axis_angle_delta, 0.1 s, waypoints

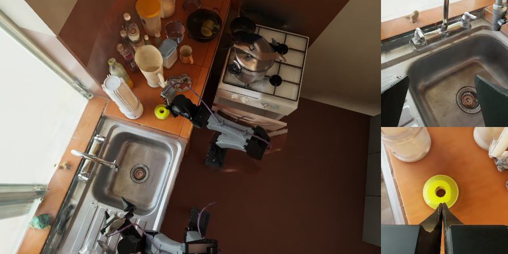R 305 -310 145, 84 -28 -47, -33 -94 -4, 0. L 379 202 145, 85 -52 -7, -52 -86 3, 86. Camera 84 23 1116, 8 -26 -96, -96 -29 0

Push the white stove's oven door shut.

right position: -5.2 -7.4 -1.1; rotation: -0.20 0.41 -0.89 8.6
left position: -0.1 1.4 0.6; rotation: 0.24 -0.45 0.86 2.2; gripper: 8.7
